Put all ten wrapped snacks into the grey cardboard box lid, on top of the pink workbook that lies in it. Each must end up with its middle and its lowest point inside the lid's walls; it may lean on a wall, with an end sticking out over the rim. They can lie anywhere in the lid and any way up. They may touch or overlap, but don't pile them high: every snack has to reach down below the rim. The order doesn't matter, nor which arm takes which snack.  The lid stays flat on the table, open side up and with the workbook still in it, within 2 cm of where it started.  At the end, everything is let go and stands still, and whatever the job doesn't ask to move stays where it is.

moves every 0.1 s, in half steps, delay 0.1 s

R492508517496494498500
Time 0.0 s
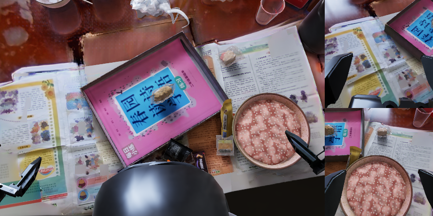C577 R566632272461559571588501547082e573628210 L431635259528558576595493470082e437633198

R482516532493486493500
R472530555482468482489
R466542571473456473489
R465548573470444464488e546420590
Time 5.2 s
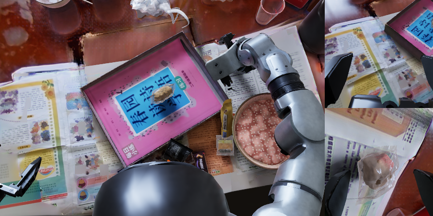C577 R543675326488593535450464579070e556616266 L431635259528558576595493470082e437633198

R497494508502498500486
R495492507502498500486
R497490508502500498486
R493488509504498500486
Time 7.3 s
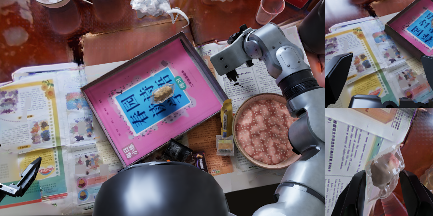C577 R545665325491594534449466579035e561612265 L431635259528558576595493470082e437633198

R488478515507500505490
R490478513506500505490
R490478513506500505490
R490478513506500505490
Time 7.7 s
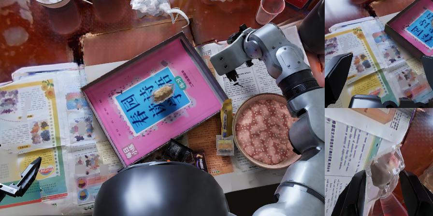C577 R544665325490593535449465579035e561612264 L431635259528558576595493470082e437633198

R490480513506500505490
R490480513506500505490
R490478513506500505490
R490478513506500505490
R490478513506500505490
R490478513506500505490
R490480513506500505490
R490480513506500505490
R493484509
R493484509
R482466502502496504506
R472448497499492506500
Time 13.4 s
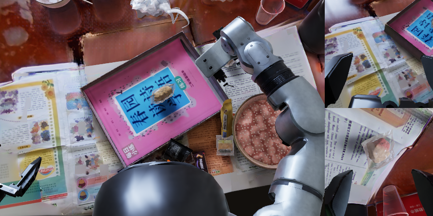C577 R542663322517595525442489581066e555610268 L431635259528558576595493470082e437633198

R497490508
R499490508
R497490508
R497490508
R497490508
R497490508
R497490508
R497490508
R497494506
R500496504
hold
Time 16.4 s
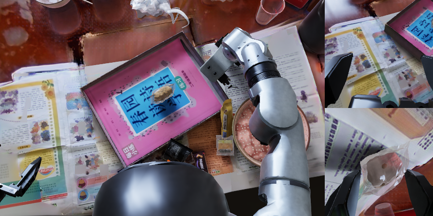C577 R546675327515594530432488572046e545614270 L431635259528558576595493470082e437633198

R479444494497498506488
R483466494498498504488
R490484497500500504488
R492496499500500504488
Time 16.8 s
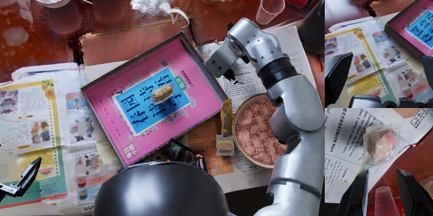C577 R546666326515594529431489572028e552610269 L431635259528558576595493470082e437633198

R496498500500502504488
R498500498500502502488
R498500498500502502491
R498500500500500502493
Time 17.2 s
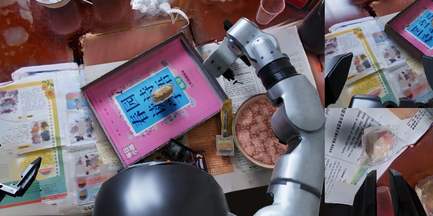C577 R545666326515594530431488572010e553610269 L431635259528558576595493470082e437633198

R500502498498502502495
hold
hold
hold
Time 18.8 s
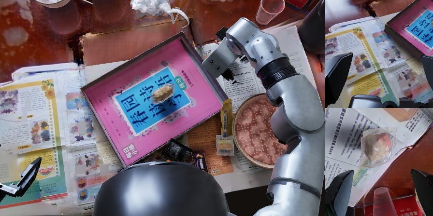C577 R545666326514595529432488572065e552610269 L431635259528558576595493470082e437633198

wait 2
R500520500500504502500
R500540498500508502500
R504554498502512500500
R512560497500514496500
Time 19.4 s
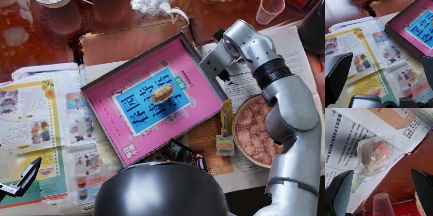C577 R543670326512595528434486574065e550612270 L431635259528558576595493470082e437633198

R514548498500510496500
R521534496501508494500
R520518498501504494500
R512512497
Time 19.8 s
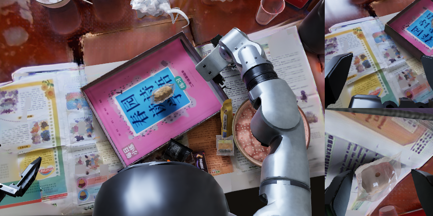C577 R543677326513595528438485577065e545615270 L431635259528558576595493470082e437633198

R513510495
R511510493
R509510493
R513510493
R513510493
R513510493
R509510493
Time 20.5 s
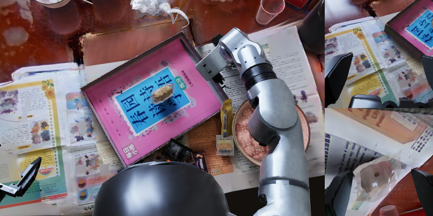C577 R543677326513595529439485578065e544615270 L431635259528558576595493470082e437633198

R511510489495500493495
R512512485493500489495
R512512483491502489490
R510514485493500489490
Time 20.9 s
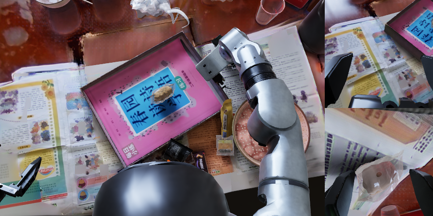C577 R544677325515595527440487579059e544615270 L431635259528558576595493470082e437633198

R512512487495500493490
R507510491496498496490
R507510493498498496490
R507510493498498496490
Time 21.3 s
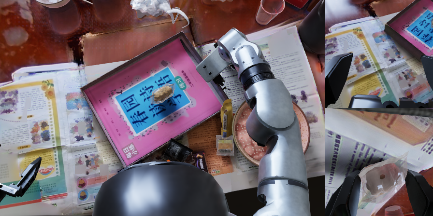C577 R544677324518595525440490580045e544615270 L431635259528558576595493470082e437633198

R507510495498498496490
R507510495498498496490
R507510495498498496490
R505510494498496498495
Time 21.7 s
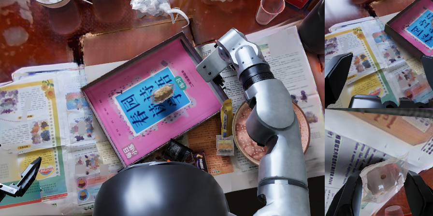C577 R544677324518595525440490580042e544615270 L431635259528558576595493470082e437633198

R505510494498496498495
R505510494498496496495
R505510493498498496505
R505510493
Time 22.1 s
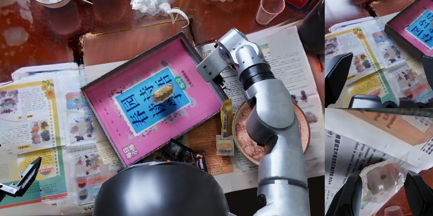C577 R544677324517595525440490579042e544615270 L431635259528558576595493470082e437633198

R505510493
R507510493
R507510493
R507494493
R505478493
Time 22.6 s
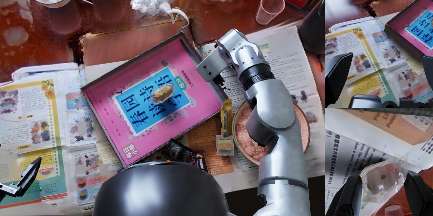C577 R545677324518595525440490580042e544615270 L431635259528558576595493470082e437633198

R501474494
R494478497
R496490496
R500494498
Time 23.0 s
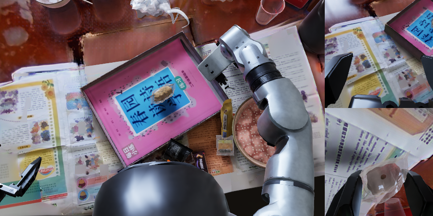C577 R545673324519595525439492579042e548614270 L431635259528558576595493470082e437633198

hold
hold
R502476500498500502500
R502450500
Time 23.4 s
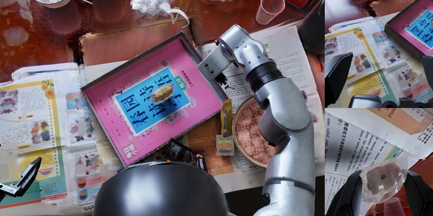C577 R545672324519595525439492579042e549613270 L431635259528558576595493470082e437633198

R465430488492500513500
R427424473485498524500
R391450463480500534500
R374476455478500538500
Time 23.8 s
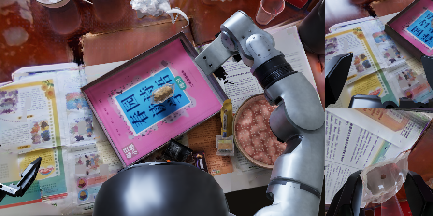C577 R539661321512598519440492580042e551609270 L431635259528558576595493470082e437633198

R376512456480502534500
R384530458484502530500
R425552473490504519500
R461564485495504509500
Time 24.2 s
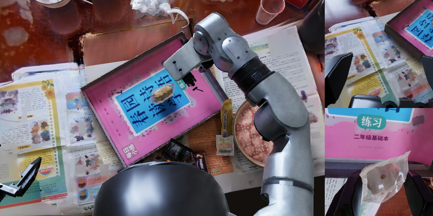C577 R518663314493599507442490581042e546612271 L431635259528558576595493470082e437633198

R490556497
R502546498
R506526501500500498515
R506516499500498496515
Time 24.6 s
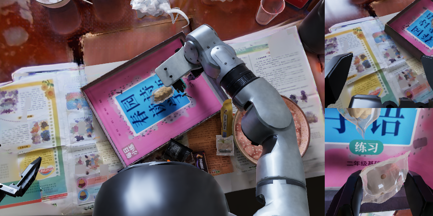C577 R514672313489599505445489583044e542615270 L431635259528558576595493470082e437633198

R504508498500498498509
R502506498
R502480496
R504454496
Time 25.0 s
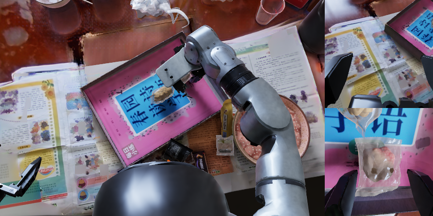C577 R515672313489599506444489582056e543615270 L431635259528558576595493470082e437633198

R517428474500472496500
R529414455498446496500e573446494
R538430434497420494495e578444487
R536460416491404491495
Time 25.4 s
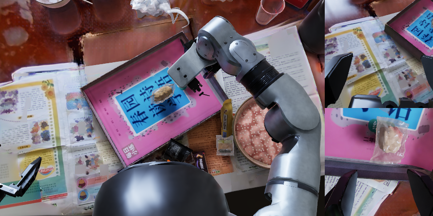C577 R521659310493600506431491572055e552610269 L431635259528558576595493470082e437633198

R541484410491398491491
R550484417495400491493
R552488419497410492495
R549488421499420494500e546462465
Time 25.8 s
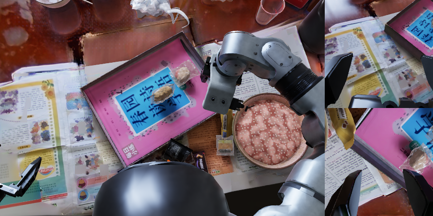C577 R530654298498600500403498524045e563602265 L431635259528558576595493470082e437633198

R538492436500444496500e538464468
R530496449498462496500
R512504467496480500500
R506504485498492500500
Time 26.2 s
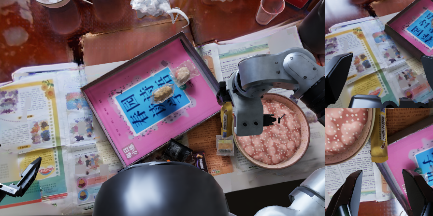C577 R537651288500600501400500493044e569597260 L431635259528558576595493470082e437633198

R503506494
R504506496
R504506498
R504506498
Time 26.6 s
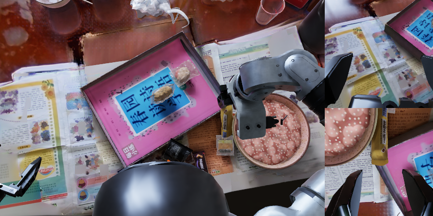C577 R537651287500600500401500490044e570597260 L431635259528558576595493470082e437633198

R504506496
R502506496
R502506496
R502506498
R502506498
R504506498
R502506496
R502506496
R502506496
R502506496
R502504498
R504504498
R504506498
R502506498
R502504496
R502504496
R504506498
R504506498
R504504498
R502504496
R502504498
R504526498498498500493
R504548498498496500493
R504560500500494498495
R504556504502494498500
R503544506
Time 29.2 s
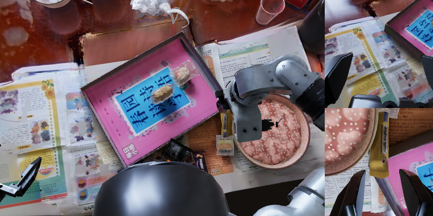C577 R536659286500600499401500487037e569600260 L431635259528558576595493470082e437633198

R504532504
R504518502
R502510500
R502504500
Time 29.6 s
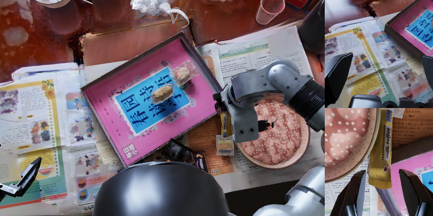C577 R537664286500600500401500485037e568603261 L431635259528558576595493470082e437633198

R502504500
R502504500
R502504500
R500504498
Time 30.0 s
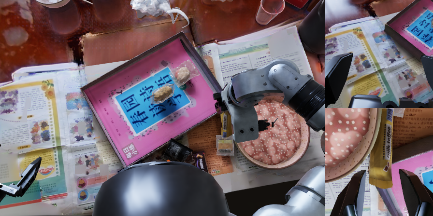C577 R537664287500600500401500485037e568603261 L431635259528558576595493470082e437633198

R500504498
hold
hold
R500506498
R500508498
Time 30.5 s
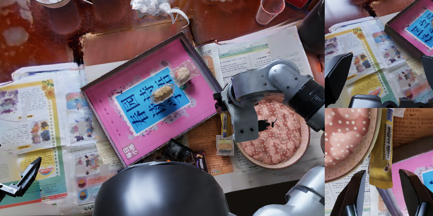C577 R537664286500600500401500485037e568603261 L431635259528558576595493470082e437633198

R500510500
R500510500
R500508500
R502508500
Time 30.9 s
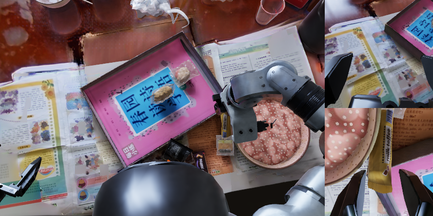C577 R537665286500600499401500485037e568604261 L431635259528558576595493470082e437633198

R500510500
R500510498
R500508500
R502508500
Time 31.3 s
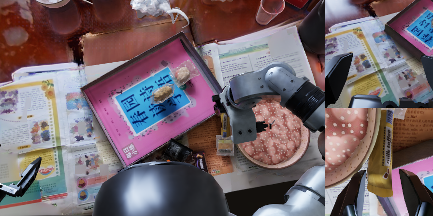C577 R537666286500600499401500485037e568605261 L431635259528558576595493470082e437633198

R500508498
R502506498
hold
R502502500500498500494
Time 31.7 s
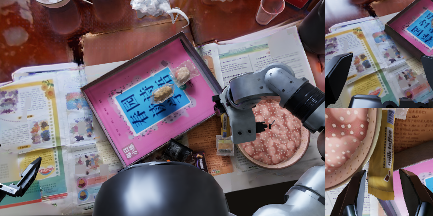C577 R537667286500600500401500485037e568605261 L431635259528558576595493470082e437633198

R502502498500498500494
R502502498500498500489
R500502498498500500489
R502502500498500500489
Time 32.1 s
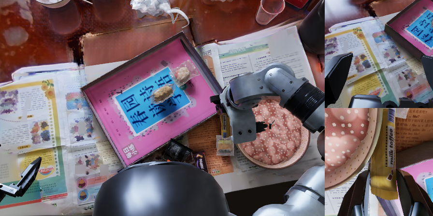C577 R537667286500600500401500485026e568605261 L431635259528558576595493470082e437633198

R502502498500500500489
R502500498500500500489
R500500500500500500494
R500500500500500500494
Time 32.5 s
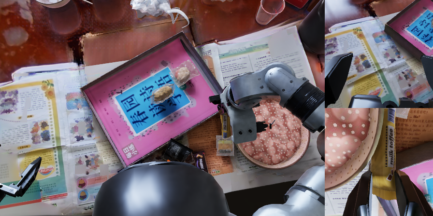C577 R537668286500600499401500485021e568606261 L431635259528558576595493470082e437633198

R502500500500500500494
R500500500500500500505
hold
R498498502
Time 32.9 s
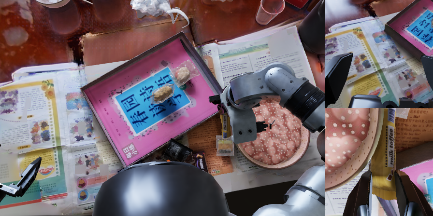C577 R537668286500600499401500485022e568606261 L431635259528558576595493470082e437633198

R496498502
R494494503
R492492503
R492494501
R494498499
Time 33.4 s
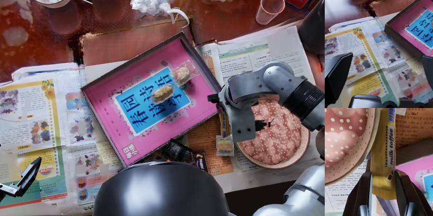C577 R536667287500600500401500484022e568605261 L431635259528558576595493470082e437633198

hold
hold
hold
hold
R492494499
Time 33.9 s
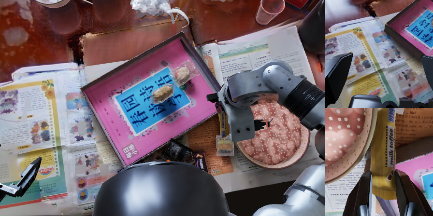C577 R536666287500600500401500484022e567605262 L431635259528558576595493470082e437633198

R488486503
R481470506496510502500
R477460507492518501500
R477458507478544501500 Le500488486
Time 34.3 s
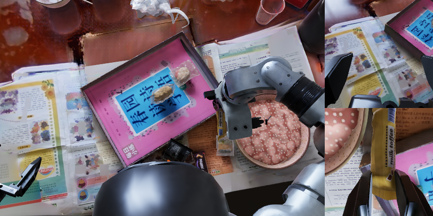C577 R533663288500600499401500486022e566604263 L431635259528558576595493470082e437633198

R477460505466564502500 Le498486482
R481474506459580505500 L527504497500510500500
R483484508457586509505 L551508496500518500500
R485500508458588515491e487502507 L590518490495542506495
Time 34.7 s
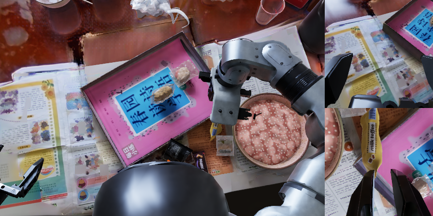C577 R529657290495598482403499523017e562602266 L433635258530559575594492468082e437631195

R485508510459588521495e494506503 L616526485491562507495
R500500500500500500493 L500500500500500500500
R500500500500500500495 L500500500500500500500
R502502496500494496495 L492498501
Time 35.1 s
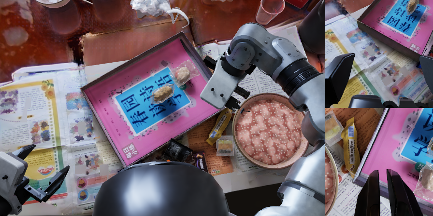C577 R528657290482594471415500552005e560602267 L443638257540562568588494453078e438630193

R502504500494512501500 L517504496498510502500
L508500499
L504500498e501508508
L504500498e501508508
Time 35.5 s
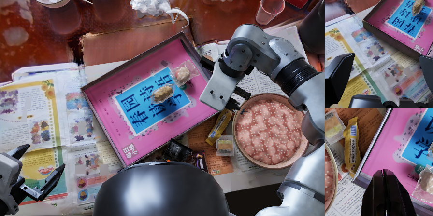C577 R527657290482594470415500553000e560602267 L443638257540562567588494452077e438630193

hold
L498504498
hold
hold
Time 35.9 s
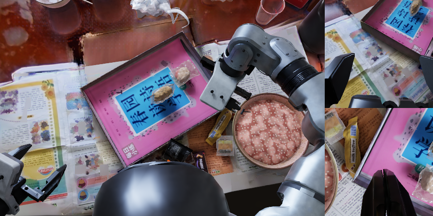C577 R528657290481594470415500553000e560602267 L444638257541562567587494452077e438631194

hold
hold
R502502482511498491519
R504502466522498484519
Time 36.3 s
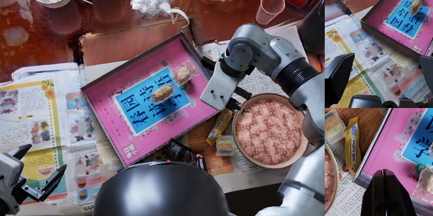C577 R528657290481594471416500554003e561601266 L444638257541562567588494452077e438631194

R506506450540490468527
R500506446553488462516
R502510448559488458509
R502512452561490461500
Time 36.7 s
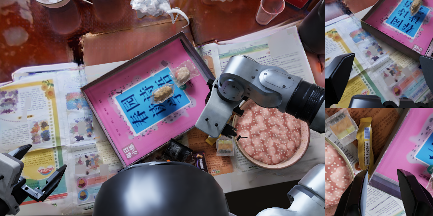C577 R530658282500600492415504553033e566596263 L444638257541562567588494452077e438631194

R503518460552492468500
R502522464543494477500
R503522476527498489500
R502520480514500498500e472512519
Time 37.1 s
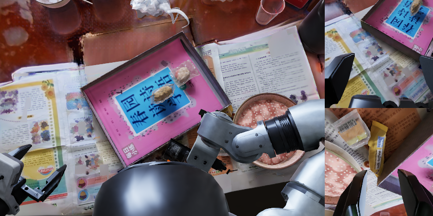C577 R531661274519596519414507550034e562599266 L443638257541562567588494452077e438631194

R501512490e485498508
R499506492
R499504492
R497502494
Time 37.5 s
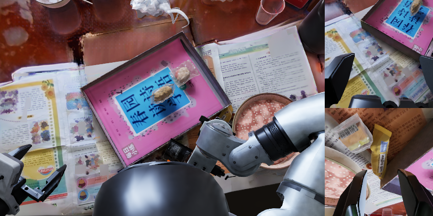C577 R531663273520595523415506552034e559600268 L443638257541562567588494452077e438631194

R495500493
R495500493
R495500493
R494500495
R494500495
R496500496
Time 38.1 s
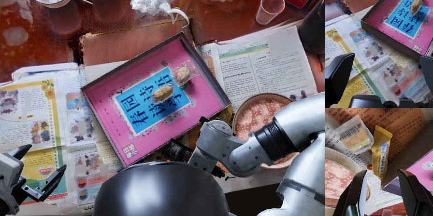C577 R531663273520595523414506552034e559600268 L443638257541562567588494452077e438631194

R496500496
R496500498
R496500498
R496500498
R496500498
R496500498
R496500498
R496500498
R496500498
R496500498
R496500498
R496500498
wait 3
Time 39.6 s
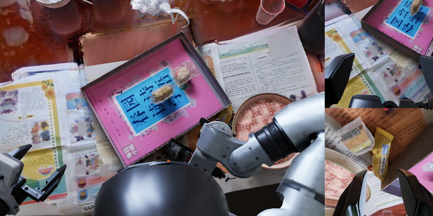C577 R531663272520595522414506551034e559600268 L443638257541562567588494452077e438631194

hold
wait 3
R500504500
R502506502
R504508502500500502500
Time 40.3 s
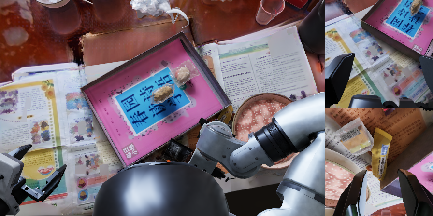C577 R531663272519595523414505550034e559600268 L443638257541562567588494452077e438631194

R506510505
R507510505
R508510503500502500500
R508510503
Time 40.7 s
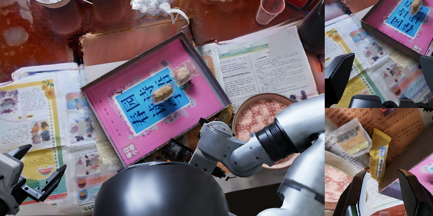C577 R531664273518596523413504549034e559601267 L443638257541562567588494452077e438631194

R508512503502504500500
R507510505
R506508503
R506508505
